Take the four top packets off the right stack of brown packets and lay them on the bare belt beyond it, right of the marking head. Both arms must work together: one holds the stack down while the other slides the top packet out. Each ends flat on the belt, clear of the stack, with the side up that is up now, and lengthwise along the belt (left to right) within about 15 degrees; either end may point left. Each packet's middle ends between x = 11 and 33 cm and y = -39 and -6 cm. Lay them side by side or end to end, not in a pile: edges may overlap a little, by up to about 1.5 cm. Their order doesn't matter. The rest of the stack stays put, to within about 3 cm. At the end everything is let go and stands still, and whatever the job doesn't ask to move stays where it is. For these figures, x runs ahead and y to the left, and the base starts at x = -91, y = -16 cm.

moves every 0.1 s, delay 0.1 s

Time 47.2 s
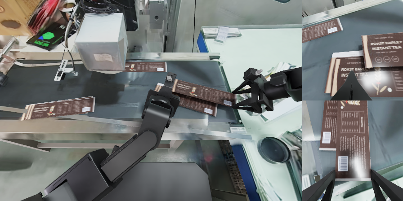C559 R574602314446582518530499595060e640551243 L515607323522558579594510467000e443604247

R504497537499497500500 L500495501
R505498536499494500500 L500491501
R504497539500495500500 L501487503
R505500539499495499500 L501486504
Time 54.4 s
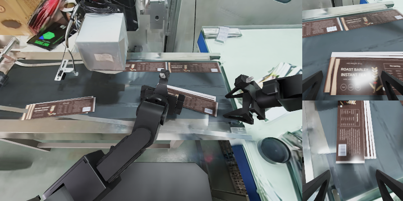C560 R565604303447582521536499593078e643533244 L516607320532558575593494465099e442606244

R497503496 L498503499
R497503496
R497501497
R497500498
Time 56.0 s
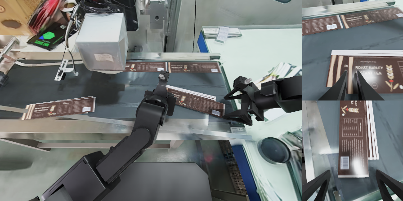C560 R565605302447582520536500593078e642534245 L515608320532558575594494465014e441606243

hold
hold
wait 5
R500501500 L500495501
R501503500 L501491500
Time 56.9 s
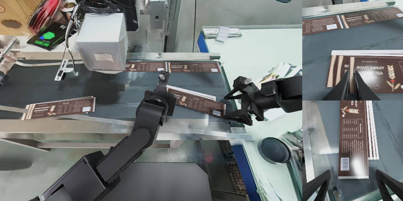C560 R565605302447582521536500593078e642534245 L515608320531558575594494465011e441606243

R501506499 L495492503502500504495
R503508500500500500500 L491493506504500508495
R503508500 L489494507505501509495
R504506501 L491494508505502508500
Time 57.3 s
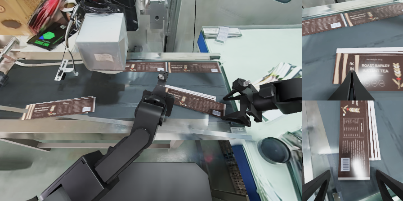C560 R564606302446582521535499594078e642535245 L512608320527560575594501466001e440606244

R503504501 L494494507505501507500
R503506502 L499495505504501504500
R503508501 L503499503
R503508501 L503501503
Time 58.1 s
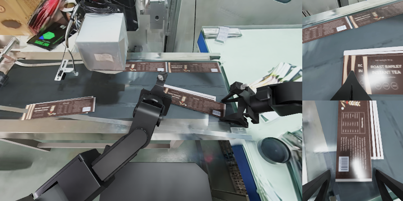C560 R565610302446582521534499594075e642536245 L509609322524557578593509465000e437605245

R502501501499500500492 L502501501
R502501500499500500492 L502501501
R503500502500501500492 L502501501
R502499501500501500492 L502501500
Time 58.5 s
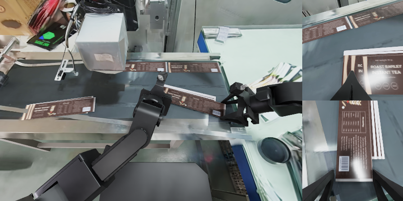C560 R565610302446582520534499594063e642536246 L509609322524557579593509465000e437605245

R502500501500501500492 L502501500
R502500500500500499492
R502500500500500499495
R501499500500500500495
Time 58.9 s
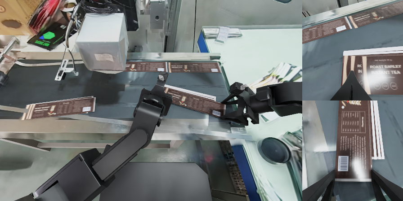C560 R565610302446582520534499594060e642536246 L510609322524557579593510465000e437605246

R501499500500500500506
hold
hold
hold
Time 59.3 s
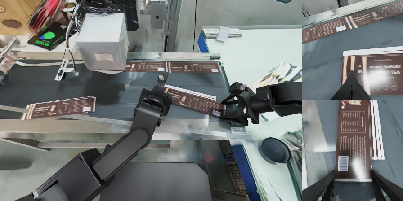C560 R565610302446582520534499594060e642536246 L510609322524557579593510465000e437605246

R505495500
R509491500
R513488512
R513485525
R511484538502499500500
R509486540502496500500
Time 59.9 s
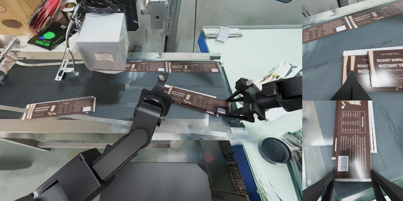C560 R570608304447583517532501595060e642534246 L510609322524557579593510465000e437605246

R506487541503497501500
R507488541502495501500 L500495501
R508490542502492501500 L500490502
R507490545503494500500 L500487502
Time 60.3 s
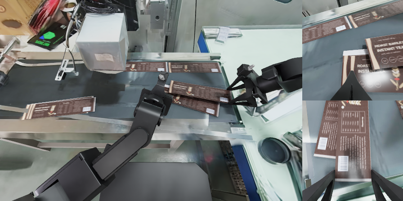C560 R573605316445583511522502598060e639536254 L510609322524558578593510464000e437605246

R507495543502494500500 L501485501
R508497541502493500500 L501484501
R506497541502495501500 L502483502502500498500
R502494528502498501500e486505519 L502483502503500498500
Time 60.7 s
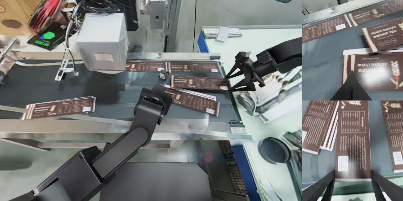C560 R576606329444583504509501600060e632538266 L510609322523561576593511464000e437605247

R502496524502499501500 L508481500503499494540
R500499520501496501500 L512480498502499492540
R497499522501497502500 L516480496501500491540
R495494519502498502500 L512481497501500492540
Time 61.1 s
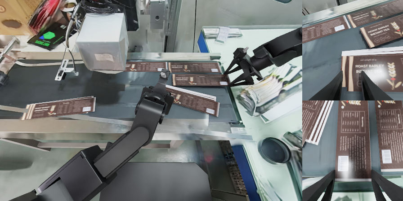C560 R578608336445583500503502600060e627540273 L512607322524561576593508464037e439605248

R498494512e496491508 L510484497501500493540
R500497507e499488505 L510485496501499492540
R501500502 L511485496501499492526
R501503500 L511486495500500493512
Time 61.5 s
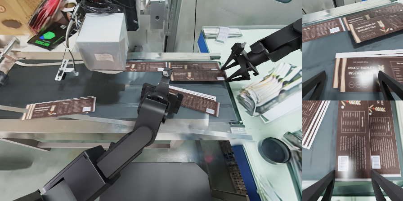C560 R576607340443582501502501600060e624539277 L515606321527560575593503464093e441605247

R500503500 L509486496501499493500
R500503501 L510486496501499492500
Re500491503 L508487496501500494500
Re500491502 L504487498501499496500
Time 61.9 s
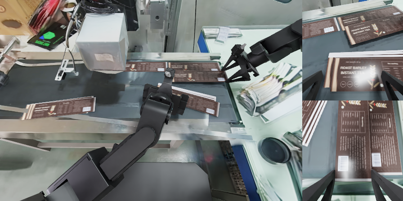C560 R577609340443582501502500600060e624539278 L518606319530561574593498463099e443606246

R500497499 L502487499502499496500
R498494502 L502486499502499496500
R498494502 L502487499502499496500
R499494502 L502486500502499496500
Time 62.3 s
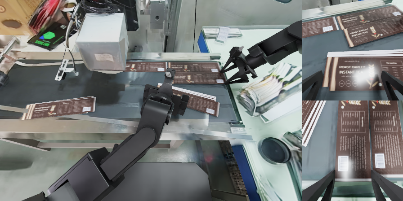C560 R577610339443582500502501600060e624538279 L518606319531561573593497463099e444606246

R499495501 L501490499501499497500
R500497501 L499494500
R500498500 L499497500
L500498501
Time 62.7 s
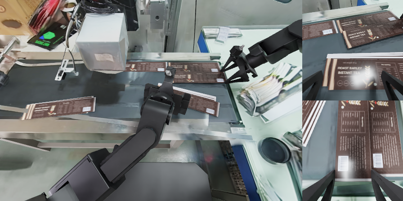C560 R577609340443582501502501600060e624538279 L519603318532559574593495464099e445606246

L500498501
hold
hold
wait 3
R499499500500500500514
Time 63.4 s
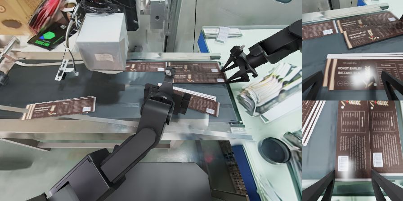C560 R577609340443582501502501600060e624538278 L519603319532559574593495464099e445606246

R500499500500500500509 L500500501
R499497500500500500505 L500501501
R500496500 L500503501
R500488500 L500504500
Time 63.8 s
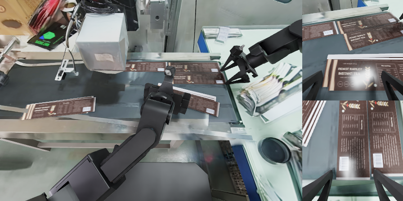C560 R577609340443582501502501600069e624537278 L519603319532558575593495464099e445606246

R501482500e504483500 L500505500
R498484487501503500510e515483486 L500505500
R495492471500506498510 L500507499
R493500455498506499506 L500508499
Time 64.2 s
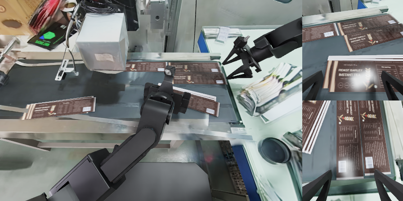C560 R576601340443582507509497600075e628533275 L519602319532557576593495464099e445606245

R489506450497505500500 L500508499
R485504452498504500500 L500507499
R484502453498504500500 L500507500
R488502466 L500507500
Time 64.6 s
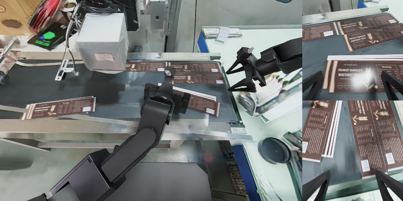C560 R573601326445582514521497598078e636531262 L519603319532557576593495464099e445606245

R489504466498502501500 L500507499
R489504467499507501500 L500507499
R489505456497504501500 L500507499
R490503466498502500500 L500507499
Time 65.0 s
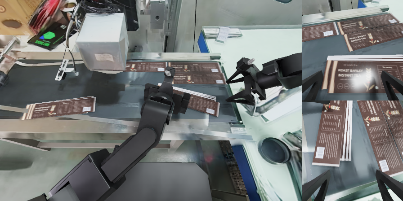C560 R570601315446582519529497596078e640530254 L519604320532557576593495464099e445606245

R490504474498502500500 L500506499
R492505476498502501500 L500506499
R495507477497502500500 L499505500
R497506481498502500500 L499503500
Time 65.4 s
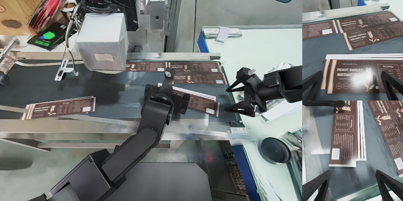C560 R567602307447582522534497594078e642529249 L519605320532558575593494464099e445607245

R496505485 L499502500
R498508489 L500503500
R500511493 L500505500
R500512496 L499506499
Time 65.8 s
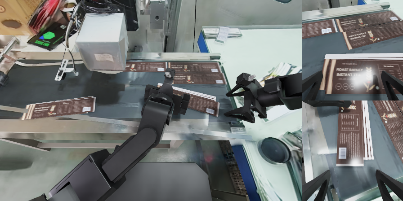C560 R566602303446581522535498594078e643528247 L519606320532558575593494464099e445607245

R500511496 L499504500
R501509497e499507499 L499504500
R500507497e499507499 L499504501
R499504501 L498504500
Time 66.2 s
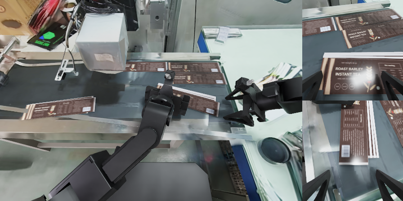C560 R566605301446582521535500594078e643529247 L520607320532558575593494464099e445607244

R499500504 L498502500
R499501504 L498501500
R500501503 L498500501
R501501503 L498500500
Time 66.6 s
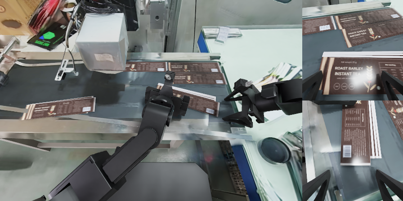C560 R565606301446582520535500594078e643530246 L520608319532558575593494464099e445607244

R501500502
L498500501
hold
hold
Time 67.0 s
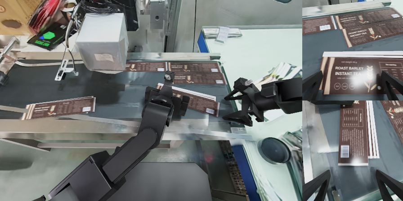C560 R565606302446582521535499593078e642530247 L519608319532558575593494464099e445607244

hold
hold
L500499500501500501460
L500499500501500500460
L501499500501501500460
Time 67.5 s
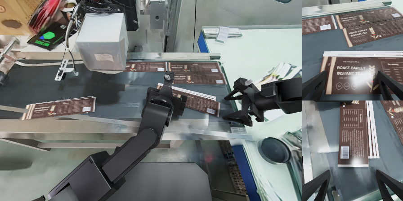C560 R565606302447582521536499593078e642531247 L519608320532558575593494464075e444607244

L500500499500500501460
L500500499500500500463
L502499500500500500479
hold
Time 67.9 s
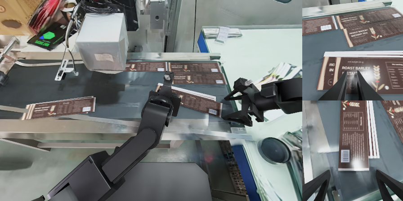C560 R565606302447582521536499593078e642531247 L519608320532558575593495464014e444607244

L501498500
L501498500
L501498500
L501498500
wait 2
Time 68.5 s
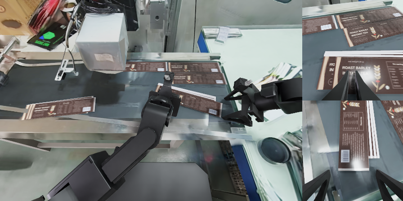C560 R565606302446582521535499593078e642531246 L519609320532558575593495465011e444607244

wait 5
Re501512492
Re500524484
Re499529482
R500498503
R503498502
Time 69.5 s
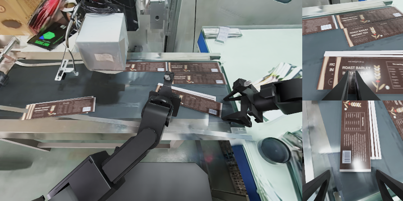C560 R565606302446581521535500594078e642538242 L519609320532558575593495465011e444607244

R504502496
R503502496
R502503496
R501501498
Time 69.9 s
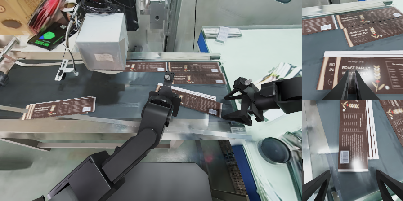C560 R565606302446582521535499594078e642539242 L519608320532558575593495465011e444607244

hold
hold
hold
hold
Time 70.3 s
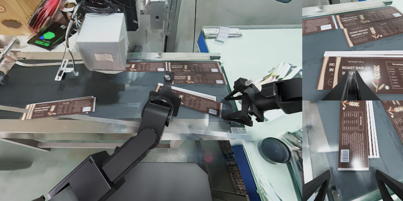C560 R566606302447582521536499593078e642539241 L519608320532558575593495465011e444607244

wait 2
R499500500 L500495500
R498500501 L500491500
R497501501 L496493502501501501495
R496502502 L492494504503501502495
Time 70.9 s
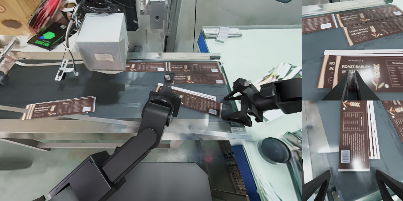C560 R565606302446582521535499594078e642540241 L519608319531560574593495465009e444607244

R497502502 L484495507503500505495
R497503502 L477497510503500507500
R497503502 L477497511504500507500
R497503501 L478497509504500507500
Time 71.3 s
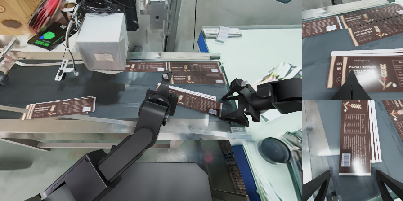C560 R563607302446582520534499594078e641542242 L515608320529559575593501464000e441606245

R498502501 L483497507503500505500
R499502500 L485496507502500504500
R499502501 L487496507502500504500
L487495508503500503500
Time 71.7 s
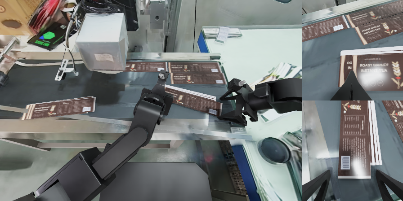C560 R562607303446582520535499594078e641543243 L511608322526559576593507463000e437605246

R500504500 L490499506
R501507500 L493502504
R500506500 L493505503
R500504499 L493508502
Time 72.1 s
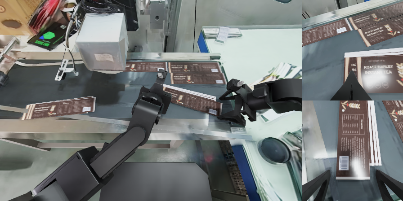C560 R562608303447582521535499594078e641543243 L509608323525557578593509463000e436604247

L493508502
L493507501
L493505501
R501501499 L493505501
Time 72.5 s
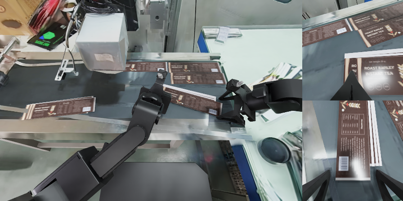C560 R562609303447582521535499594078e640544243 L510608323526557578593509463000e436604247

L493505501
L493505501
L494503501
L498501500
hold
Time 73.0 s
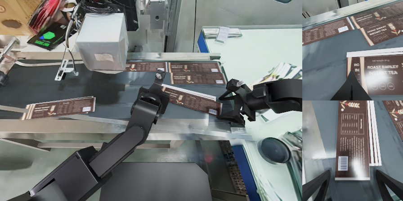C560 R562609303446582521535499594078e640544243 L508609324525557578593510463000e435604247

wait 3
R500501500
R500503500
R501503500499500499495
R500502499499499500495
R498500499500499500492
R498499500500500500492
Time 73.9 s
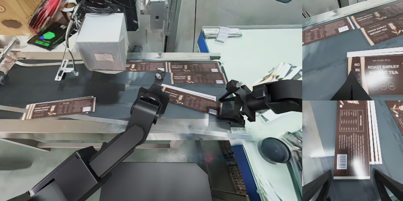C560 R563610304447582521535499594072e640544243 L508609324525557578593510463000e435604247

R497498499500500501492
R497498500500499501492
R497499499500499500492
R498499501500500500492
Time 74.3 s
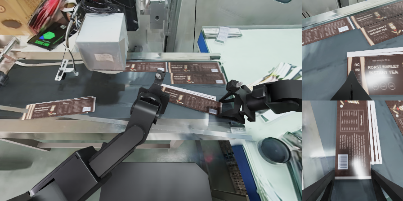C560 R563610304447582521535499594061e640544243 L508609324525557578593510463000e435604247

R498499499500500500492
R499499500500500500495
R499499499500500500495
R500499500500500500506
